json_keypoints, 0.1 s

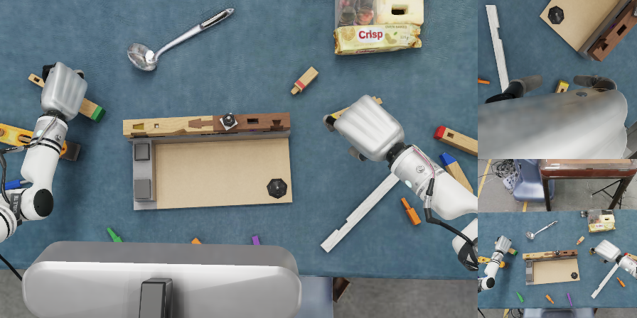R 410 -239 197, -1 20 -98, 72 68 13, 44, tips 3 94 124, -9 132 148, -17 78 93, -35 75 87, -51 83 81. L 538 350 75, 24 42 -88, 87 -49 1, 50, tips 0 85 128, 19 128 152, 18 80 75, 34 84 73, 51 87 68. Camera 226 -42 1136, 15 0 -99, 0 -100 0
{"right": {"points": [412.0, -262.9, 314.5, 387.1, -260.6, 192.8, 433.6, -216.8, 201.2], "thumb": [2.6, 94.1, 124.1], "index": [-9.1, 132.1, 148.4], "middle": [-17.3, 78.4, 93.0], "ring": [-34.6, 74.8, 87.4], "little": [-51.3, 83.2, 81.4]}, "left": {"points": [509.7, 299.4, 179.8, 568.9, 332.7, 74.9, 508.0, 366.7, 74.5], "thumb": [0.1, 84.7, 127.9], "index": [18.8, 127.7, 152.1], "middle": [18.2, 80.5, 75.1], "ring": [33.8, 83.6, 73.5], "little": [50.9, 86.5, 68.3]}}

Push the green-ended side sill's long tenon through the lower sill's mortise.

{"right": {"points": [404.0, -303.0, 317.7, 379.9, -296.6, 196.3, 424.5, -254.7, 205.4], "thumb": [2.6, 94.4, 123.6], "index": [-9.1, 132.3, 148.4], "middle": [-17.4, 78.4, 93.1], "ring": [-34.5, 74.8, 87.3], "little": [-51.3, 83.2, 81.3]}, "left": {"points": [511.7, 297.5, 172.9, 573.6, 329.4, 68.1, 507.4, 366.5, 67.7], "thumb": [0.1, 84.8, 127.7], "index": [18.8, 127.4, 152.1], "middle": [18.3, 80.4, 75.2], "ring": [33.8, 83.6, 73.4], "little": [50.8, 86.6, 68.2]}}
